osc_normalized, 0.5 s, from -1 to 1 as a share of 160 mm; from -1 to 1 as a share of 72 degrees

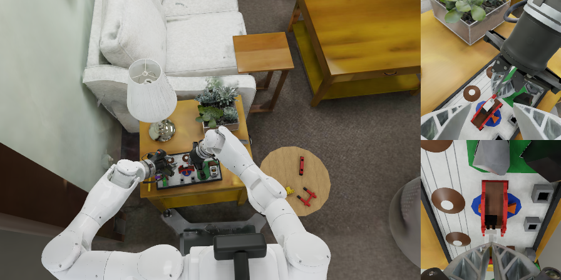R 483 145 103, -3 49 -87, -100 -8 -1, 7. L 452 204 230, 43 -53 -74, -69 -72 12, 40. Camera 17 59 1433, 40 -2 -92, -7 -100 -1

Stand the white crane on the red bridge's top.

[-0.011, 0.008, -0.006, 0.008, 0.003, -0.001, 0.60, 0.000, 0.000, 0.000, 0.000, 0.000, 0.000, 0.27]
